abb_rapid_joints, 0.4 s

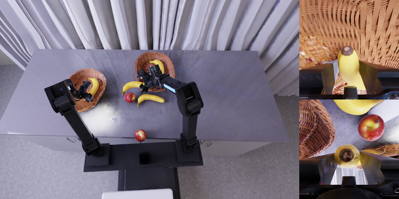R joints 23 108 68 -16 -22 -21, 393 -9 140, 33 58 -75, -80 59 11, 37. L joints 26 123 69 -22 27 59, 402 368 32, 39 -30 -87, 59 81 -1, 36. Camera -199 -49 1052, 47 0 -88, -5 -100 -2
T_ROB_R: MoveAbsJ [23.2,107.5,68.5,-16.2,-22.2,-21.2], vmax, fine, tool0;
T_ROB_R: g_MoveTo 37.2;
T_ROB_L: MoveAbsJ [26.1,123.4,69.2,-21.8,27.1,59.3], vmax, fine, tool0;
T_ROB_L: g_MoveTo 35.9;

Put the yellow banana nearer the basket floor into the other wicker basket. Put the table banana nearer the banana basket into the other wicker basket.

T_ROB_R: MoveAbsJ [23.3,107.5,68.4,-16.1,-22.2,-21.2], vmax, fine, tool0;
T_ROB_R: g_MoveTo 0.0;
T_ROB_L: MoveAbsJ [26.0,123.3,69.1,-21.7,26.9,59.3], vmax, fine, tool0;
T_ROB_L: g_MoveTo 51.6;
